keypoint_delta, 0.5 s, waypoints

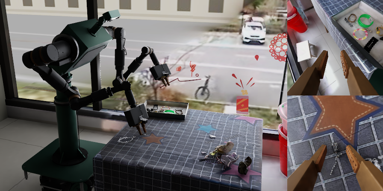R -5 813 1627, 34 91 -26, -60 0 -80, 31. L 167 705 2165, 42 77 -49, -77 1 -64, 20. Camera 832, 0 34 94, 100 0 0

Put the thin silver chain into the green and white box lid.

R501503499498501499504501505 L500500498501500502494500496
